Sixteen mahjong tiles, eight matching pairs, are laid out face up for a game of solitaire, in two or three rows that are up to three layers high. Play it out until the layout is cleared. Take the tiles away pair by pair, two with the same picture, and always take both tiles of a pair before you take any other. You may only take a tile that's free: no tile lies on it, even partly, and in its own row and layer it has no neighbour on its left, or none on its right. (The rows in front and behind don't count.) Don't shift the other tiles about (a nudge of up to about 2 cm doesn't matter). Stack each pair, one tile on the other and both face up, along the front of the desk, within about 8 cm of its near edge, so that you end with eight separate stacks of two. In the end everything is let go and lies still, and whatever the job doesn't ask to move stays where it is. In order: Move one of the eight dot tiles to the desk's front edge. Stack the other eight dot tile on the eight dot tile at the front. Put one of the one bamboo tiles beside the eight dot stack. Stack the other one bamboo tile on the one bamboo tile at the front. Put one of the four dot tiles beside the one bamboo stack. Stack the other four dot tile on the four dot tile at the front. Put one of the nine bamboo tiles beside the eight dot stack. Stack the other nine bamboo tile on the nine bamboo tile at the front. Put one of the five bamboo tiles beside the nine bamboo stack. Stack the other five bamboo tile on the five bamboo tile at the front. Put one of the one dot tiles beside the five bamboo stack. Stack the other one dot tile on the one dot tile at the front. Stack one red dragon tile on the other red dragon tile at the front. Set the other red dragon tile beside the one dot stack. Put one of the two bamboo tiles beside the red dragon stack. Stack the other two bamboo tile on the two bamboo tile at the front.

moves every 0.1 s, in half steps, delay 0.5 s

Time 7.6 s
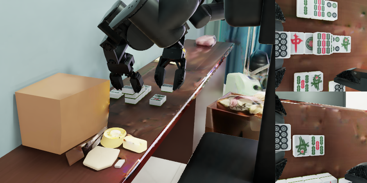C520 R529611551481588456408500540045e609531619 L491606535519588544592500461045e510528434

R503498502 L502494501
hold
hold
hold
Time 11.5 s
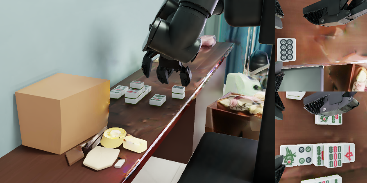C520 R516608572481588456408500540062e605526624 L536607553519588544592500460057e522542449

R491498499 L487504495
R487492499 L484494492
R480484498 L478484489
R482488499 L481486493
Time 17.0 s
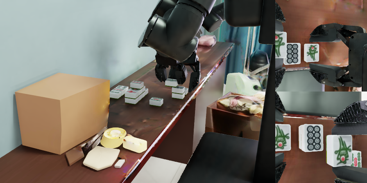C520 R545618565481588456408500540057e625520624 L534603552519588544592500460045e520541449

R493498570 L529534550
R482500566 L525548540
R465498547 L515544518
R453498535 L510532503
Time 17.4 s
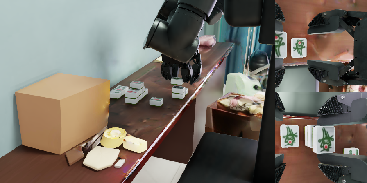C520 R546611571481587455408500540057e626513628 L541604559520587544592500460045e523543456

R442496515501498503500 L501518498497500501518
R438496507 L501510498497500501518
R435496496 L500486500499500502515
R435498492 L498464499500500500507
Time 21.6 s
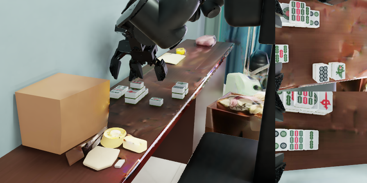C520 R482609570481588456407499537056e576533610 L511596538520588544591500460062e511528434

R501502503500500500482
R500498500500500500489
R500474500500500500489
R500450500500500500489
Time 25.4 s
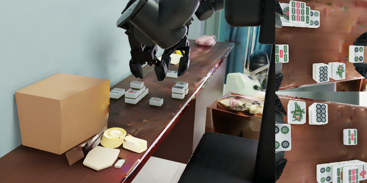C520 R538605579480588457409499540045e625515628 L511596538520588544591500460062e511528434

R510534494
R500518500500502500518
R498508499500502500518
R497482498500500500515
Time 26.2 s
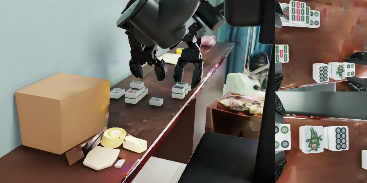C520 R550619577480588456409500541051e631514626 L511596538520588544591500460062e511528434

R435472487499498502500
R431482482
R429490483
R429496479
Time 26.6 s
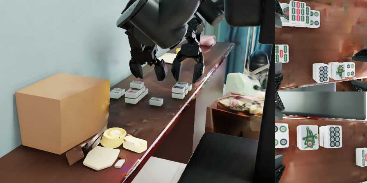C520 R549613577481588457409500541062e630513627 L511596538520588544591500460062e511528434

R429496479
R429498479
R428498480
R432498481500498500500
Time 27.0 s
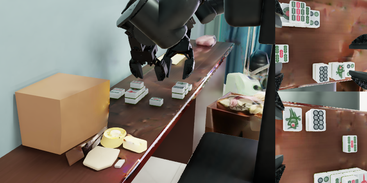C520 R537608574481588456408500540062e624520624 L511596538520588544591500460062e511528434

R440498483
R456500488
R464500490
R468498490
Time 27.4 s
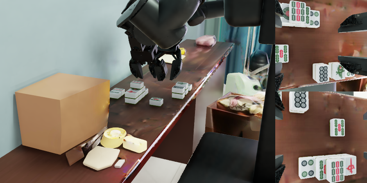C520 R523608570481588456408500540062e613529620 L511596538520588544591500460062e511528434

R472498493
R478498494
R481500496
R480490495
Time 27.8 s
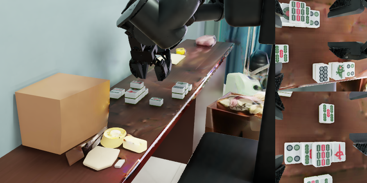C520 R513607566481588456408500539062e603533617 L511596538520588544591500460062e511528434

R478484494
R484486495
R493494496
hold
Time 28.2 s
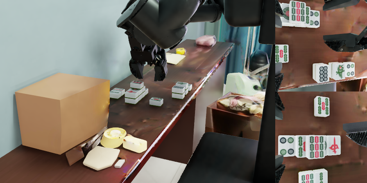C520 R508607565481588456408500539062e599535615 L511596538520588544591500460062e511528434

hold
hold
hold
hold
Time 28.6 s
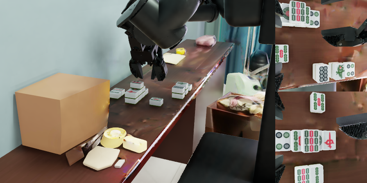C520 R505605565481588456408500539062e596535615 L511596538520588544591500460062e511528434

hold
hold
R496514500500498500500
R491530499
R490540501
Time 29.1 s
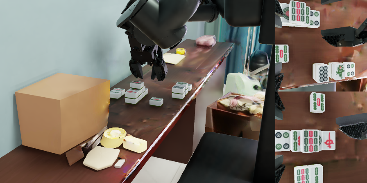C520 R505605564481588456408500539062e595535614 L511596538520588544591500460062e511528434

R493544500
R496540502
R501536503
R502534501
R503534499
R504522500500500500471
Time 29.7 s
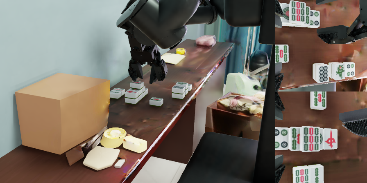C520 R503610564482588456408500538062e594536613 L511596538520588544591500460062e511528434

R506512501500500500471
R504504500500500500477
R504502500501500498489
R504484500501500498489
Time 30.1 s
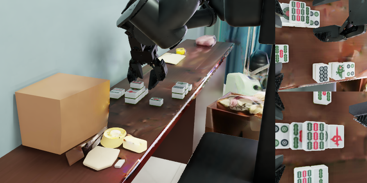C520 R502617564481588456408499538062e593537611 L511596538520588544591500460062e511528434

R504466500498500499489
R499444502
R497434505
R502444504
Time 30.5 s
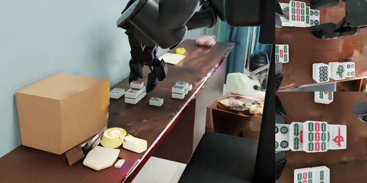C520 R502618564481588456407499538045e593538610 L511596538520588544591500460062e511528434

R511460504
R517476503
R516486500
R511494502
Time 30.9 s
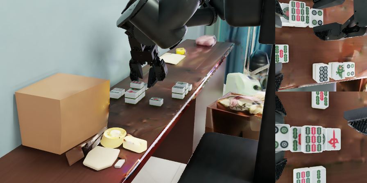C520 R503611564482588455407501538045e594536612 L511596538520588544591500460062e511528434

R505500503
R503502502
hold
hold
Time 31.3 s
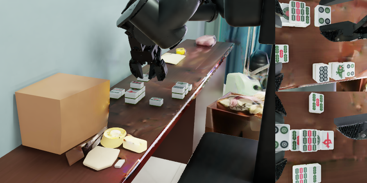C520 R505603564481587455407499538045e596535615 L511596538520588544591500460062e511528434

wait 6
R525500508 L498500503
R549502515 L494500506
R563502519 L492500509
R567500517 L494498510
R568500519 L493498512
R569500518 L493500512
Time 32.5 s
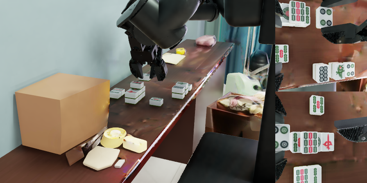C520 R506603565481587455408500538045e598534616 L511596538520588544591500460062e511528434

R568500519 L493500512499498502500
R569502518 L493500512
R569502518503500499490 L490498513
R570502519 L489498510
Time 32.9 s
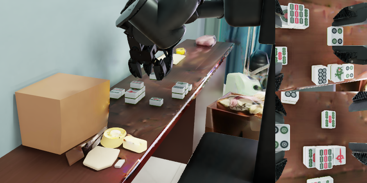C520 R519603569482588455408500538045e609530620 L510596540520588544592500460062e510529435

R570506516 L491500511
R569512518 L493500512
R556530508 L493500512
R543546498 L491500511
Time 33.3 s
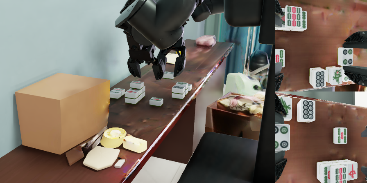C520 R533604573481588456408500538045e622522624 L509596542519588543592500461062e509529437

R524542495 L491500511
R510532494 L491498511
R501516498498502499518 L493498512502500501500
R497506501499502502518 L491500511
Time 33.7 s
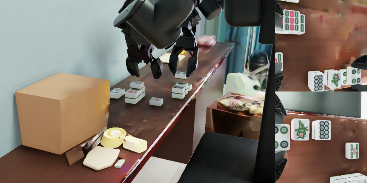C520 R546606577481588456408499538045e630512627 L508596544519588544592500461062e509530439

R497484501500500500515 L491500511
R500462500500500500507 L491498511
R478464498499500502494 L493498512
R459480494500500500492 L493498512
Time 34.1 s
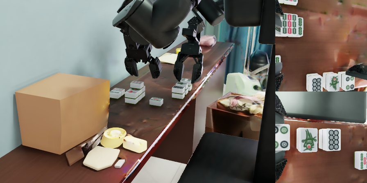C520 R550613576482588456408500538046e632512626 L507596546519588544592500461062e508530441

R437490493501500503493 L491500511500498500500
R426494491 L491500511
R424498494 L491498511
R422500493 L490498513
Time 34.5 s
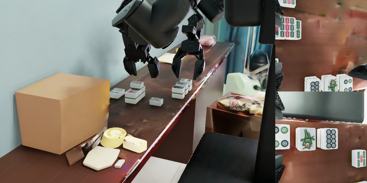C520 R550609577482588456408501539061e632511627 L505596548518588544592500461062e508530443

R424500494 L489498514
R425498493 L490500513
R424500494 L492498514
R422500493 L492500514
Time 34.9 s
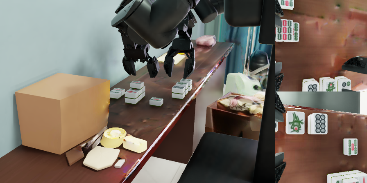C520 R539607575482588456408500538054e626519624 L504597549518588544592500462062e507530445

R426500495 L491498515
R433498495 L492498514
R453500497 L494498510
R462500498 L494500506
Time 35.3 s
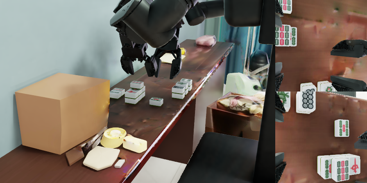C520 R524607573482588456408500538054e615528620 L503596552518588544593500462062e506530447

R466500498 L494500506
R467498497 L496498507
R472498497 L497498505
R476498497 L497500505
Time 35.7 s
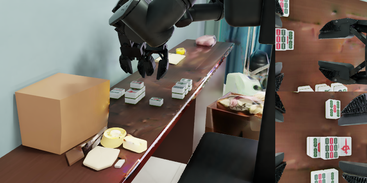C520 R511607572481588456408500539054e604533617 L501596554518588544593500462062e506530449

R485498498 L498500503
R488496497 L498498503
R488492497 L499496502
R485488498 L499496502
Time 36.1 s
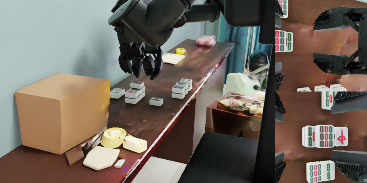C520 R505607572481588456408500539054e598534616 L501596555518588544592500462062e505530450

R485488498 L499496502
R489492498 L498496503
R494496499 L499496502
hold
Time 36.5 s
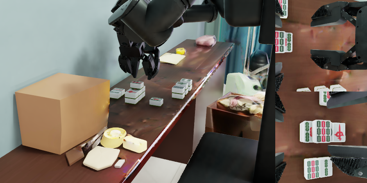C520 R502607571481588456408500539054e596535615 L500596555518588544593500462062e505530450

hold
hold
hold
hold
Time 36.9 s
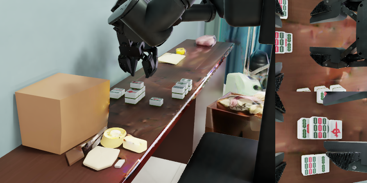C520 R500605571481588456408500539054e594534615 L500596555518588544592500462062e505530451

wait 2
R492500502 L496516500
R486500503 L492532498500498500500
R479498504 L490546494
R476496505 L495548492
R474496505 L499544495
R473498507 L502538497
R472498504 L503524499500500500471
R472498504 L503512499500500500471
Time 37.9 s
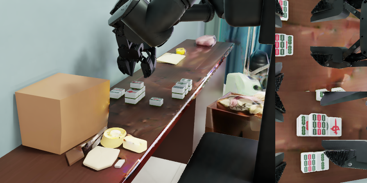C520 R498605572481588456408500539054e592534614 L499599555517588545593501462062e506531450

R471498501 L503504499500500500477
R469498500 L501502498498500499489
R466500494 L501484498498500499489
R467502489 L502468501500500500489
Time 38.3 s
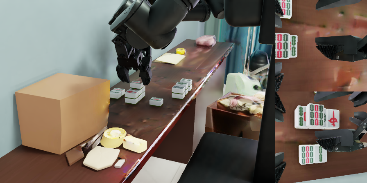C520 R493604573481588456408500539054e587534613 L498606555518588545593501462059e507532450

R464506474 L502466480
R461510460 L502476454
R470522457 L512494444
R482534464 L529504452
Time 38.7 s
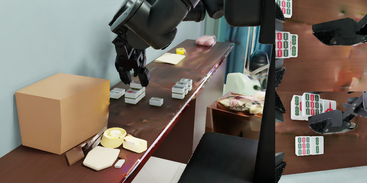C520 R487604572481588456408500539054e582534611 L498607555518588544593500462045e507532450

R494548483 L538508467
R499554495 L541510478
R503548502 L543512491
R505538499 L545514494499502497490
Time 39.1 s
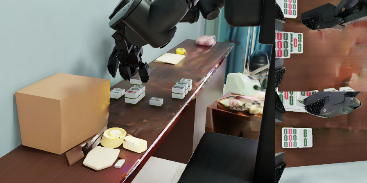C520 R480606566481588456408499539054e575535607 L499601549517588544593501462045e507530445

R505522499499500497479 L546514497
R505510499499500497479 L546514502
R502502497500500500484 L549514504
R501498498500500500489 L549514504
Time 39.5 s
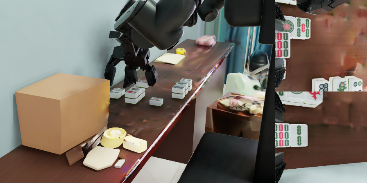C520 R477614563481588456408499539054e571536602 L505602543517588545593501462045e510530438

R501480498500500500489 L548514505500502500490
R501462498500500500489 L548514505
R498454499e503488523 L544512505
R496458502e501488522 L537510504
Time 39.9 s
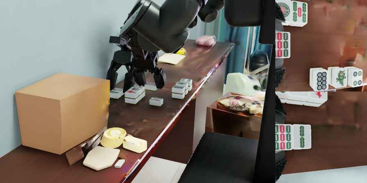C520 R478618563482588456408500539045e571537601 L514605543518588544592500462045e513532438

R496464502 L527508505
R498478499 L517504503
R503484499 L515504502
R509486501 L518504501
